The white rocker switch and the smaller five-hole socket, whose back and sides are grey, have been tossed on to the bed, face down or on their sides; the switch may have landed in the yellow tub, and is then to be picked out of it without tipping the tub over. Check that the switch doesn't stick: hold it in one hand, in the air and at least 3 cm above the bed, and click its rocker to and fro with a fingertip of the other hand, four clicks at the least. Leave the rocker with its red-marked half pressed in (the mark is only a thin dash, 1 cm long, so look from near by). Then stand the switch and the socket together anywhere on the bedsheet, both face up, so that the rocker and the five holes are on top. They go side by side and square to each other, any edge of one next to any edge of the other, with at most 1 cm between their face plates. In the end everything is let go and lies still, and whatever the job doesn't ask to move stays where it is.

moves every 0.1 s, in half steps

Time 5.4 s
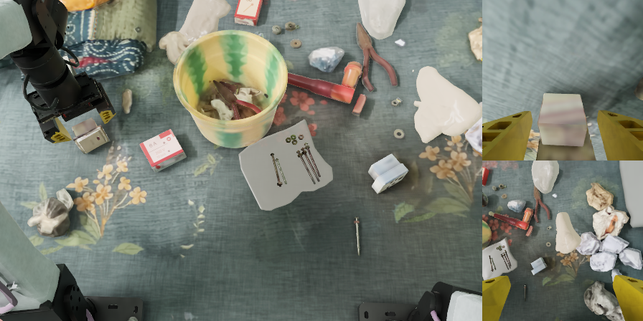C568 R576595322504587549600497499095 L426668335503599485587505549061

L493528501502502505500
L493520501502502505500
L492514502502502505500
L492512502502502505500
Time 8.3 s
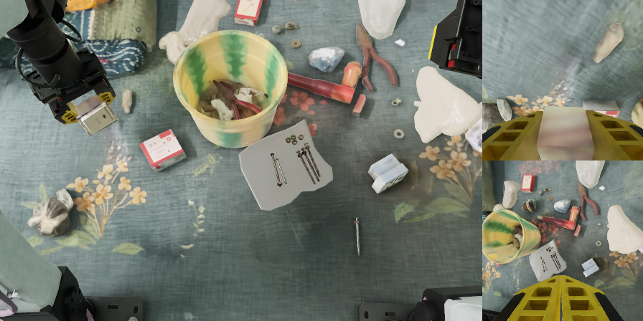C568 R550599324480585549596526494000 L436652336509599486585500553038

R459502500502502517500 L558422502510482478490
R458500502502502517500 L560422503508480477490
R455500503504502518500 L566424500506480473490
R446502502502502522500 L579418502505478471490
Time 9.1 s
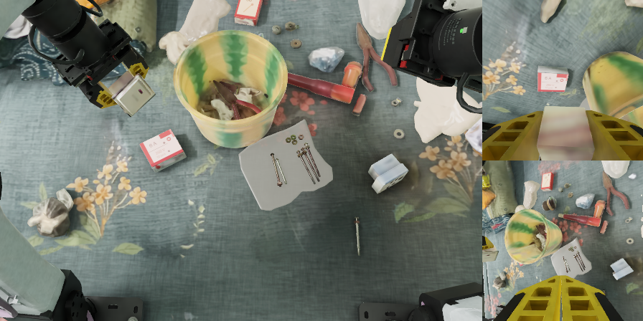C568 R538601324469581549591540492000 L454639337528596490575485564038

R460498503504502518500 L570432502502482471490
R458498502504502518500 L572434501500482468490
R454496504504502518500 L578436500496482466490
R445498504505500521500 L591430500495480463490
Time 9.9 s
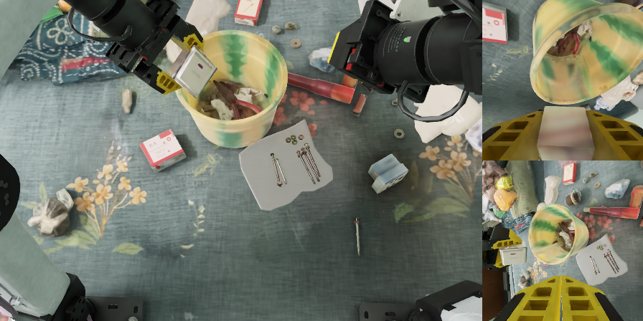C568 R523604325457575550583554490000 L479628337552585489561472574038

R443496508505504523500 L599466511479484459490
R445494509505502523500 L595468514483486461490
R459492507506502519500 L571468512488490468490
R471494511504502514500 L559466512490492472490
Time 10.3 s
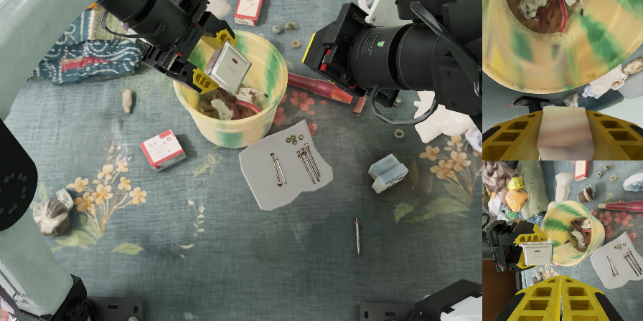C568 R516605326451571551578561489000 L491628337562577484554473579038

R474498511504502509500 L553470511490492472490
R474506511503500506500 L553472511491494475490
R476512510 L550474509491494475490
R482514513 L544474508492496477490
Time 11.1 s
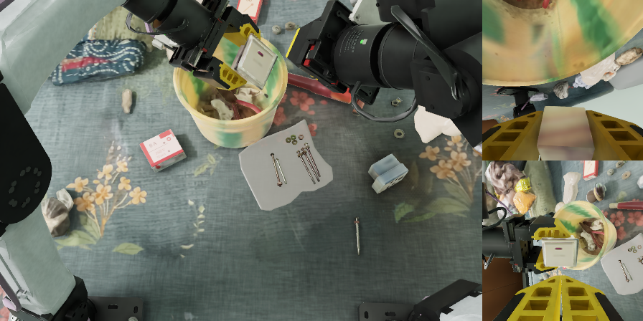C568 R512605328448568552575565489000 L500627337570569481549473583038

R486512508 L529476505494498483490
R490512506 L522476505495498484490
R494510506 L516476504496498486490
R495510504 L514476503498498487490
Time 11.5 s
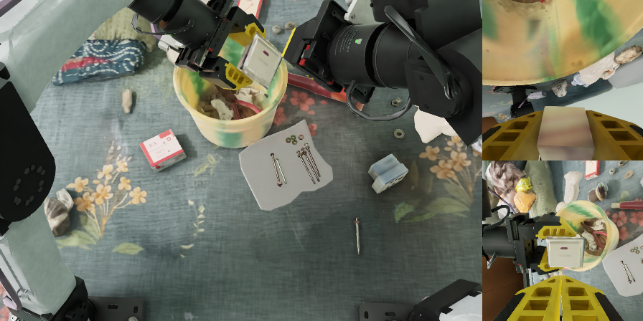C568 R511606328448568552575566490000 L502628338571567480548474584038

R495510504 L512476502498500487490
R496510503 L512476502498500487490
R496508503 L511478501500500488490
R499504502 L507482504500500491490
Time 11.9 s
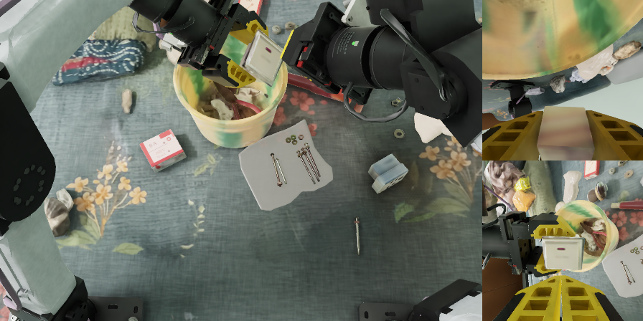C568 R511607328448568552575565490000 L503626337574564480546473584038

L504488505
L501492503
hold
hold
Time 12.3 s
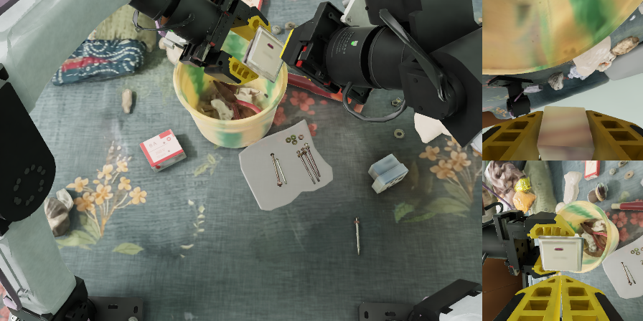C568 R510607329448568552575565490000 L504624338576562480546471584038

hold
R479518500
R461534501
R458538506
R469530519
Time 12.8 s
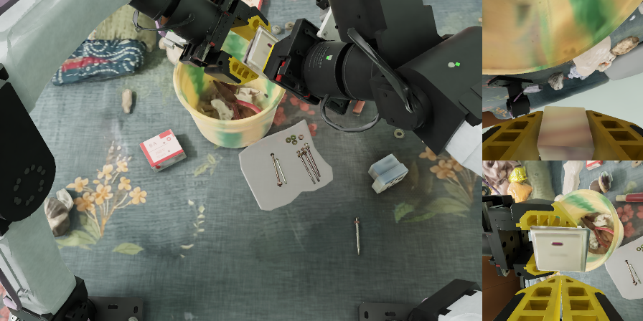C568 R505613328448570550576564490000 L504624338576562480546471584038

R479518530504504502500
R477516533505504503500
R481512522
R488506514
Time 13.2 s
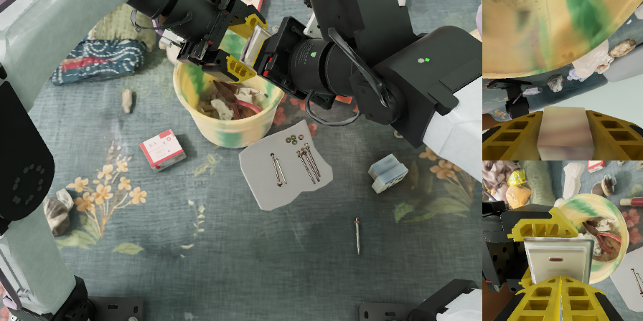C568 R503615332449569551576564490000 L503625339575563481545471584038

R510484499 L504498493
R528464490 L505498491
R531462497 L505498491
R528462499 L504498493
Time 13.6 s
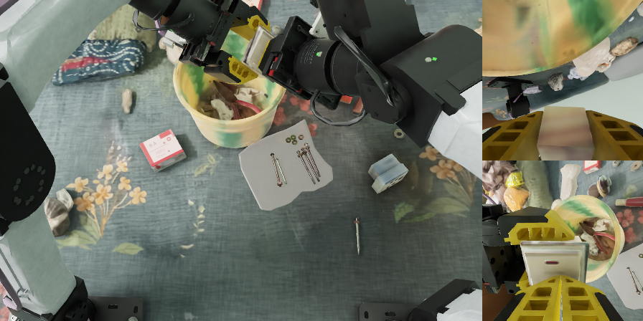C568 R505615332450570552576564488000 L504625338575563480546471584038

R519460506
R512464507503496504500 L495500502
R511466509503496504500 L495502504
R510468510 L496502503
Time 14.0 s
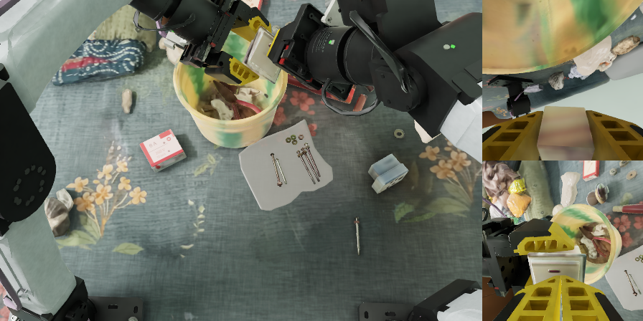C568 R508612333450569553576564488000 L504624338576562479546472584038

R508476507
R504480502
R501484498
R500484500
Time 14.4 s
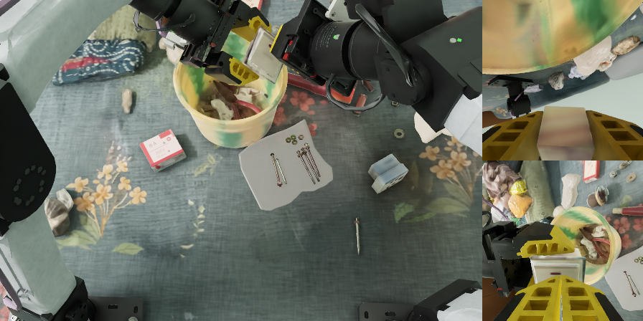C568 R508611334449569552576564489000 L504625337576562479546472584038

R500484500
R500484500
R500486500
R501492498
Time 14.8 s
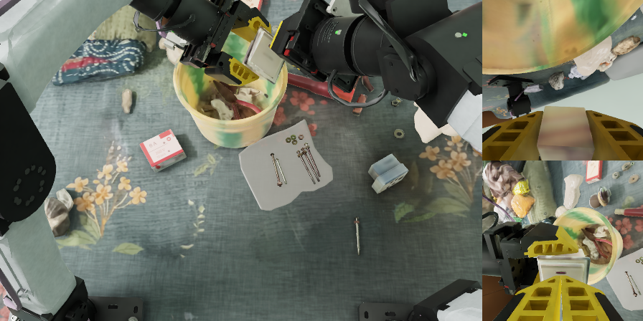C568 R508610334448568552575565490000 L504625337575562479546472584038

hold
hold
hold
hold
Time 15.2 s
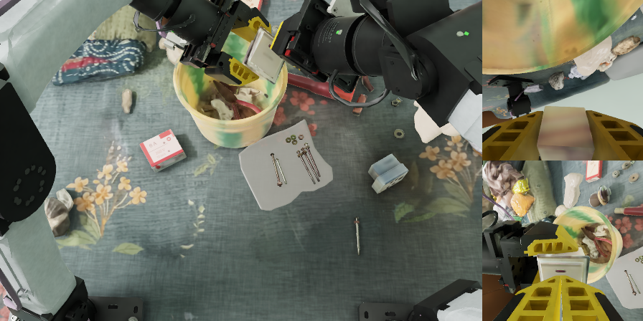C568 R508610334448568551575565490000 L504625337575562479546472584038

hold
R486516517
R473534528
R472534530
R483522523
R488508509
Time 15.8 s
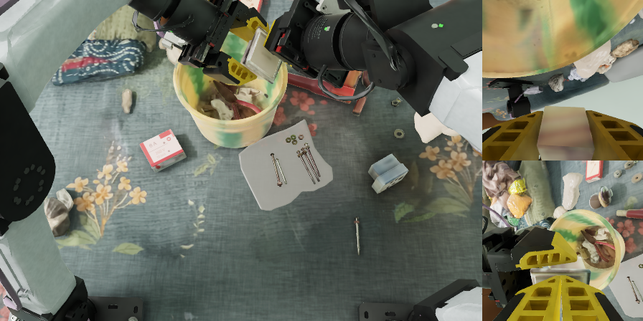C568 R506613337448569551576565490000 L503625338575563480546472584038

R502492485 L503494499
R513478464 L503494499
R510482457 L503494499
R505490457 L503494499
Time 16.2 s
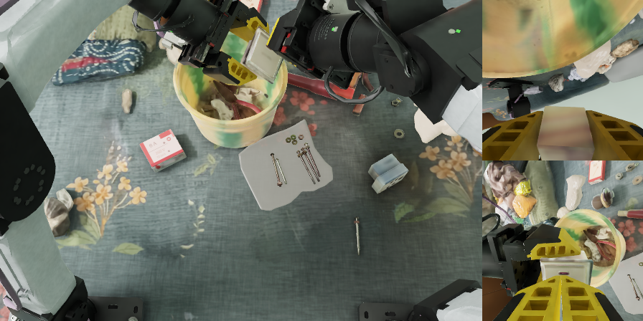C568 R507609335447566553575566492000 L503625338575563480546472584038

R497508464 L503494499
R496526470493502496500 L503494499
R497528473493502496500 L501496498
R498522474495504497500 L500496500
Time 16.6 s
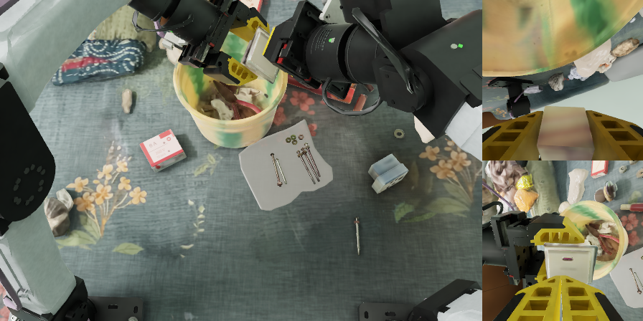C568 R505610331447567551575566492000 L503625338575563480546472584038

R501516478
R503512481
R505512487
R506514489
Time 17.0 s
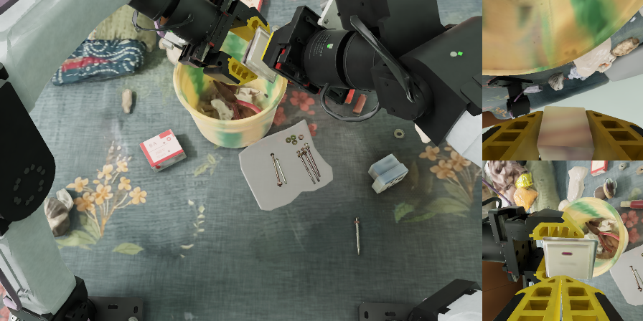C568 R505610330447567551575566491000 L503625338575563480546472584038

R504514489
R504514489
R502510492
R502504496
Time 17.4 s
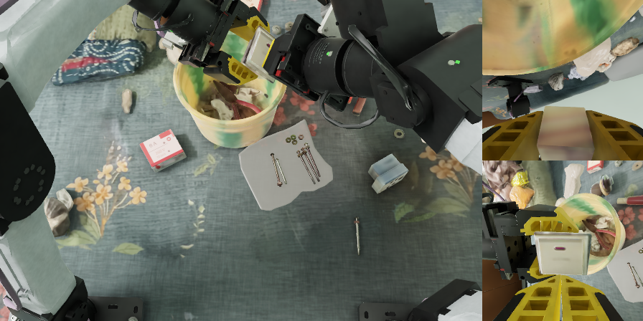C568 R506611329448568551575565490000 L503625338575563480546472584038

hold
hold
hold
R482518513
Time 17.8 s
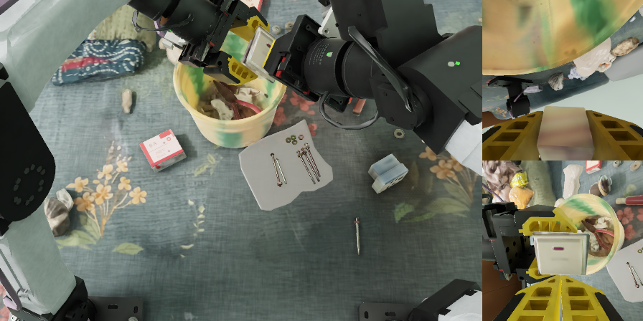C568 R506612329448569551575565489000 L503625338575563480546472584038

R466534525
R467534527
R477528526
R489512519
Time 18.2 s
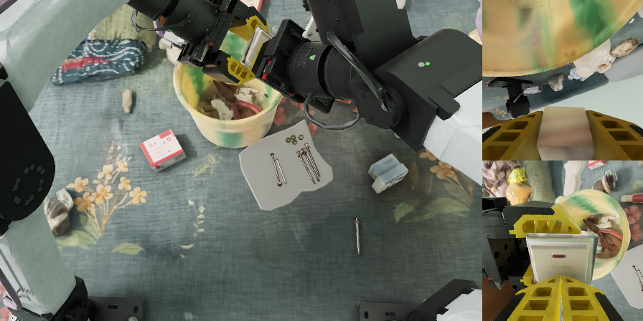C568 R502615330448569551575565490000 L503625338575563480546472584038

R510488508
R526470498
R529468505
R525466509
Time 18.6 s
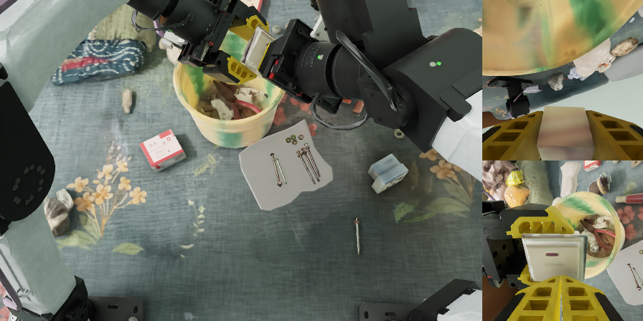C568 R505614330450569551576564488000 L503625338575563480546472584038

R515468515
R507474516504494500500
R506478517502494501500
R506480519
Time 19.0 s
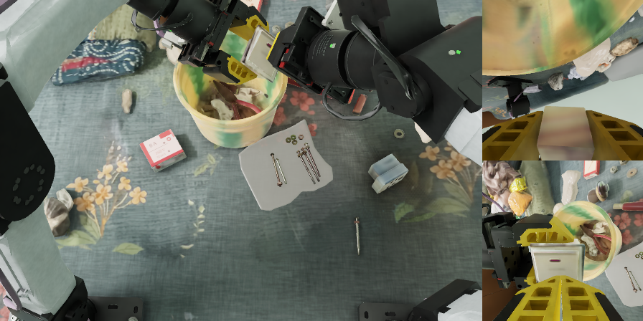C568 R507611332450568553576565489000 L503625338576562480546472584038

R504484518
R499492513
R497496510
R495496509
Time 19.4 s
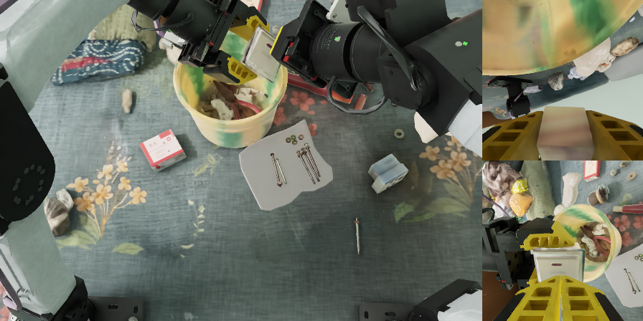C568 R508610333449568552576565489000 L503625338575562480546472584038

R495494509
R496494507
R498496504
hold
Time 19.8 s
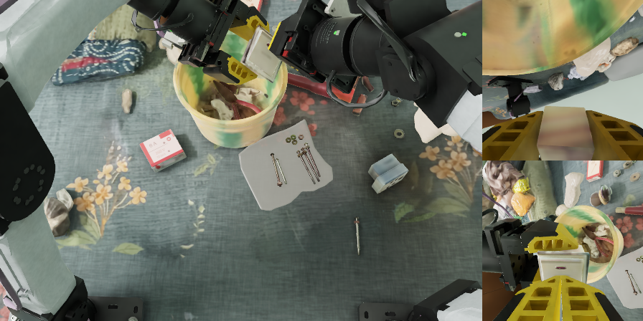C568 R507610334448568551576565490000 L503625338575562480546472584038

hold
hold
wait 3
R489516517
R479530530
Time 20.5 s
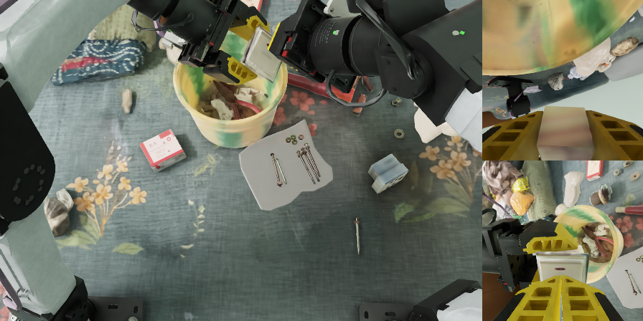C568 R507611334448569551576564490000 L503625338575562480546472584038

R477530533
R485516524
R492502514505502503500
R506484494505502503500 L505496496
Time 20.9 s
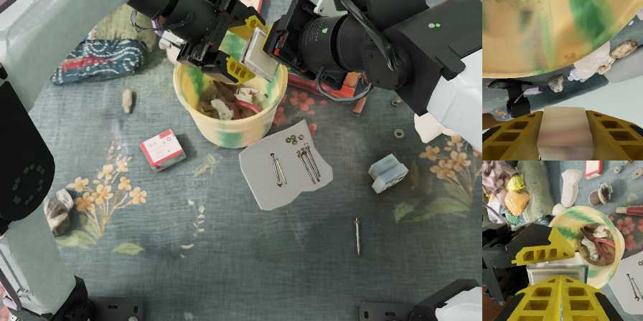C568 R506614337449570549576564489000 L503625338575564481546472584038

R517468477505502503500 L505496496
R515470472505502503540 L504496497
R511474467505500503540
R507488470502500501540
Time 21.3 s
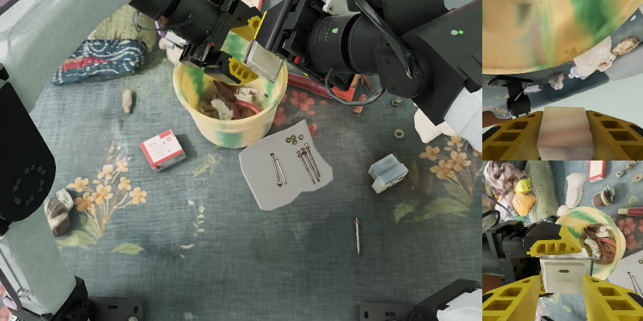C568 R507609334447567552575566491043 L504624338576562480546472584038

R505506475498502499538 L496502503
R504514480496502498530 L496502503
R505514482496502498511 L498502504
R504512484 L498502504
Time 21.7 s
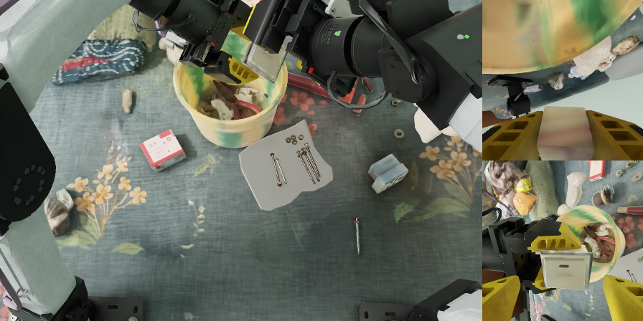C568 R507609333447567552575565491076 L504624338576562480546472584038

R503510486
R503510486
R504506489
R503504495
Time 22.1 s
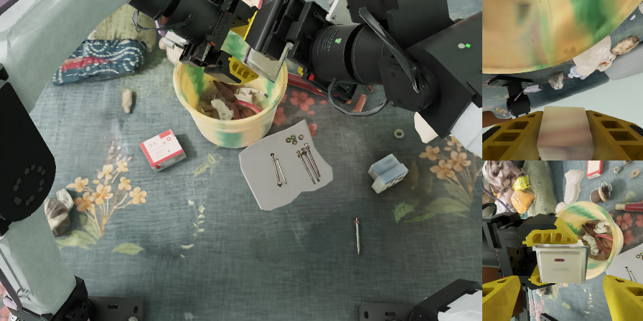C568 R508610331448568551575565490076 L504624338576562480546472584038

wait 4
L498504499
L498504499
L500504500
L500504500
R491510509
R482518515
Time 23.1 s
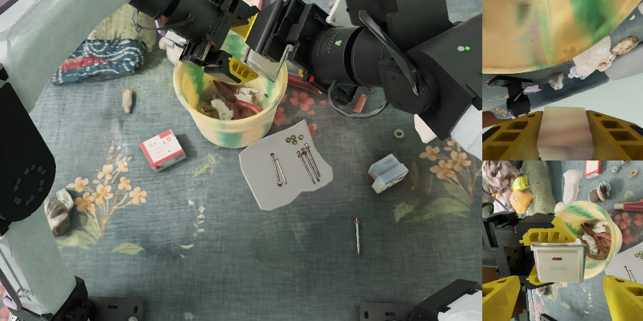C568 R508611331448568551575565490076 L504624338576562480546471584038

R477524521
R481522522
R485520524
R486516522502500501500
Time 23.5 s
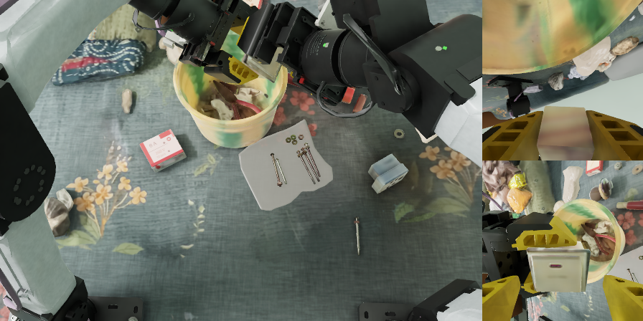C568 R505613333448569551576565490076 L504624338575563480546471584038

R483516523
R484518521
R485518519
R485516519
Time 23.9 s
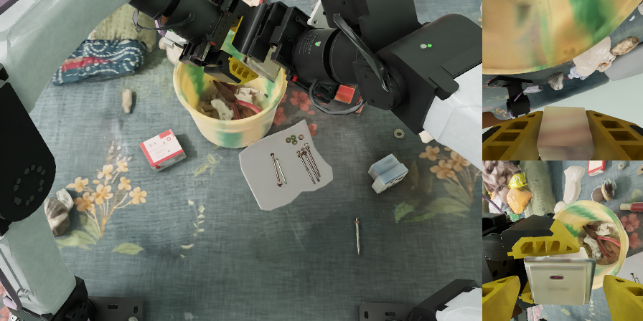C568 R504615334448568551576565490076 L504624338575563480546471584038

R486516517
R490512515
R493510512
R496508511
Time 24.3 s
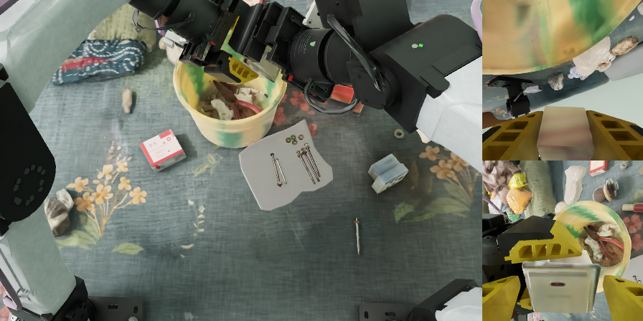C568 R503616335448568551575565491076 L504624338575563480546471584038

R496508511
R495508509
R495508509
R496508507
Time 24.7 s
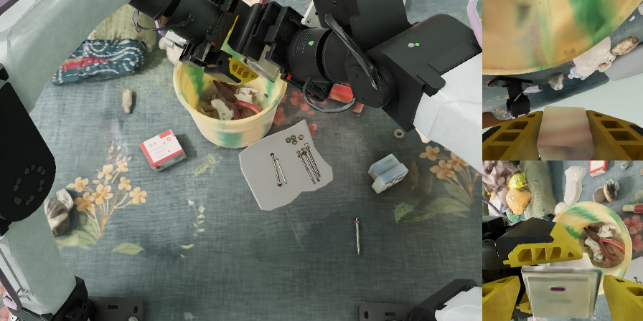C568 R502617336448568551576565490076 L504624338575563480546471584038

R497504505
hold
hold
hold
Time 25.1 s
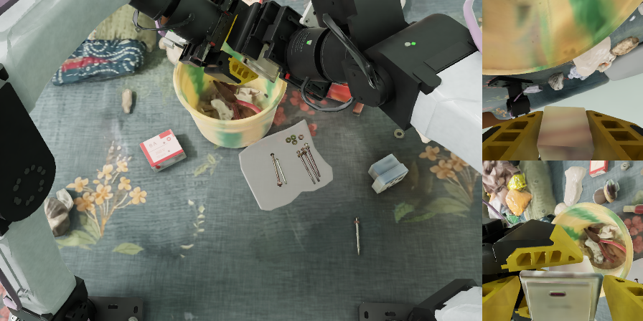C568 R502617337448568551575565490076 L504625338575563480546471584038

hold
R500500500500498500462
R500500500500498500462
R500500500500498500480
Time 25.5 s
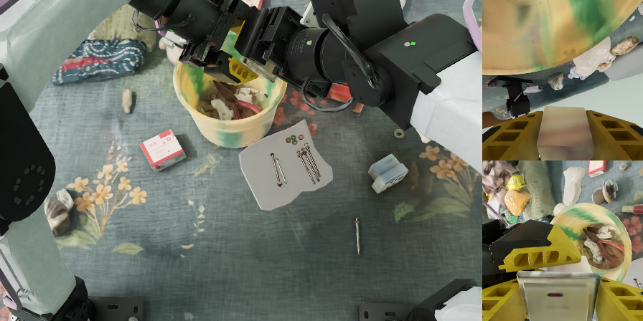C568 R502617337448569551576565490054 L504625338575562480546471584038

R500498500502498501485
R500498500501498503485
R500498500502498501485
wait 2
L500500500500500500521
L500500500500500500521
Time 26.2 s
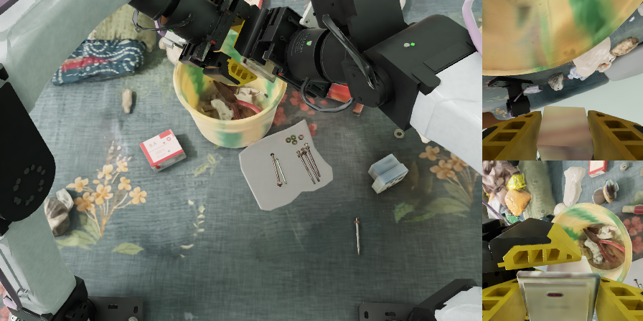C568 R502618337448568551576565491054 L504625338575563480546471584050

L500500500500500500516
hold
R500496500
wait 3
R513494477496498495490 L472484501505502507500
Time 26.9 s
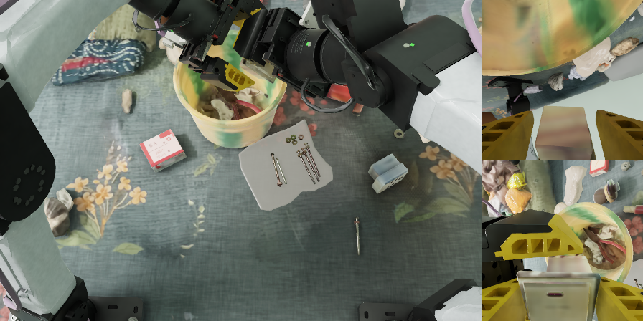C568 R502618336448568551576565491054 L503625338575563480546472584058

R524490452492494489490 L446470502510502515500
R529490443491494488490 L441464504512504516500
R525508429487488479490 L434466500519504524500
R517532423481484472490 L435476489523508533500
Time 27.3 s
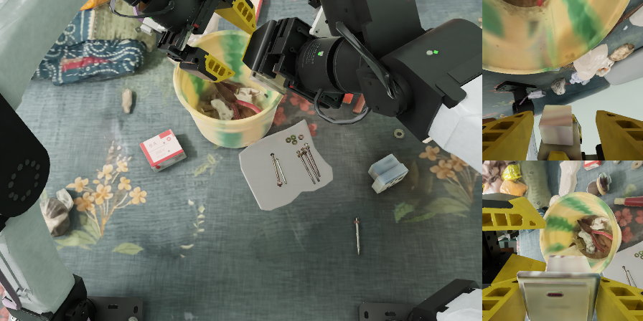C568 R505617329449573547579560492054 L496621339570569483549471582058

R510544432481486472490 L448484483519508531500
R514550430481486469490 L444476485526510532500
R517556427480486466490 L439470487531510535500
R520552435482488470490 L446472491527508531500
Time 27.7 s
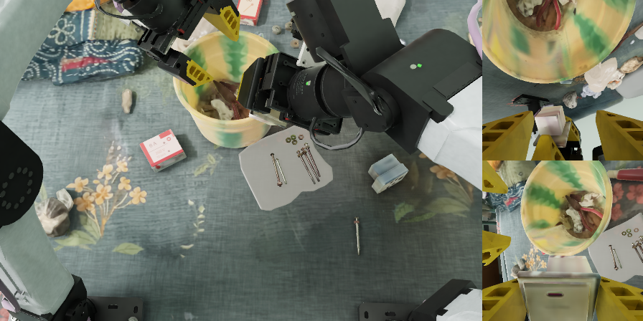C568 R504623320455582536587550495054 L489621338558581487556473578058

R522558430480486466490 L441470490529508534500
R524560427479486463490 L437472490530508537500
R521552436482488467490 L443474491527508533500
R522558430479486463490 L441472490529510534500
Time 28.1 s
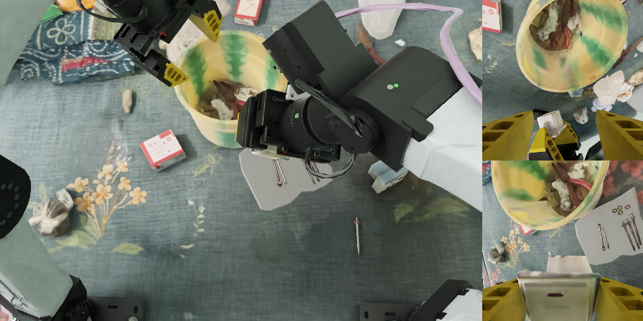C568 R504629311463589526592539499054 L481619337544590494563474573058

R526566428478486461490 L437472490530510537500
R526562437479488463490 L445474492527508533500
R529566431478488461490 L441474490529508534500
R530564430478488458490 L438478489529510539500
